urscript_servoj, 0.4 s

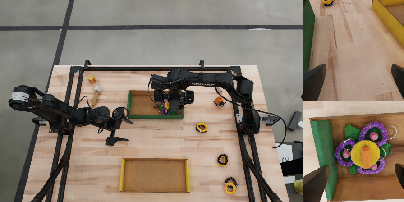R joints -17 120 97 -69 2 -104, 121 -87 97, 2 0 -100, 6 100 0, 80. L joints 2 85 13 41 11 8, -25 131 69, -17 -85 -50, -98 22 -3, 79. Camera -301 6 1047, 41 1 -91, 0 -100 -1
servoj([-0.2889, 2.0873, 1.6965, -1.1984, 0.0264, -1.8124]) # right
rq_move(2) # right
servoj([0.0403, 1.4815, 0.2239, 0.7094, 0.2005, 0.1452]) # left
rq_move(5) # left

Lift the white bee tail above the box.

servoj([-0.2799, 2.0253, 1.6389, -1.2003, 0.0196, -1.7604]) # right
rq_move(0) # right
servoj([0.2039, 1.3321, 0.2399, 0.4546, 0.4119, 0.3504]) # left
rq_move(0) # left
